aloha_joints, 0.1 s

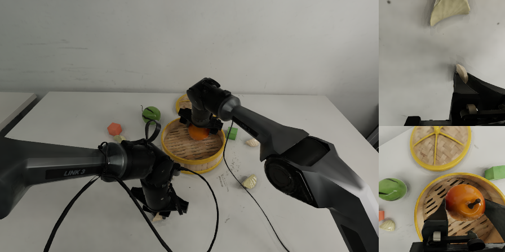R joints 35 142 -133 -17 66 60, 507 -24 78, 41 -3 -91, -34 -93 -13, 74. L joints -42 106 -59 1 46 -27, 240 86 19, 0 0 -100, -27 -96 0, 17. Camera 18 24 531, 74 -2 -67, 0 -100 2
[-0.728, 1.844, -1.034, 0.020, 0.808, -0.480, 0.17, 0.603, 2.484, -2.318, -0.296, 1.152, 1.053, 0.74]

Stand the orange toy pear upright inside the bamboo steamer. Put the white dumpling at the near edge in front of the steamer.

[-0.731, 1.858, -1.032, 0.024, 0.810, -0.487, 0.00, 0.595, 2.487, -2.310, -0.290, 1.129, 1.049, 0.34]
